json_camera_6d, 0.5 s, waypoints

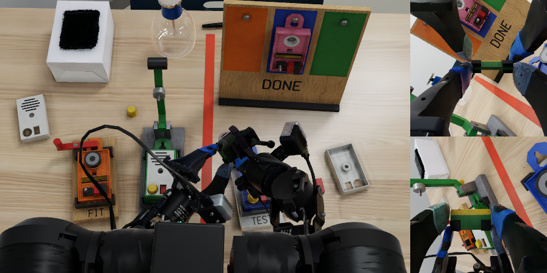R 44 17 970, -45 -35 82, 46 70 55, 43. L 27 36 962, 62 -71 34, 46 68 57, 43. Camera 1012, 0 -42 -91
{"right": {"position": [0.044, 0.017, 0.970], "rotation": [0.764, -0.627, 0.154, 0.460, 0.696, 0.552], "gripper": 0.043}, "left": {"position": [0.027, 0.036, 0.962], "rotation": [0.634, 0.194, -0.748, 0.463, 0.680, 0.569], "gripper": 0.043}}

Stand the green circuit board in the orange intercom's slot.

{"right": {"position": [0.049, 0.020, 0.963], "rotation": [0.764, -0.627, 0.155, 0.460, 0.696, 0.551], "gripper": 0.054}, "left": {"position": [0.026, 0.035, 0.961], "rotation": [0.634, 0.194, -0.748, 0.463, 0.679, 0.569], "gripper": 0.000}}
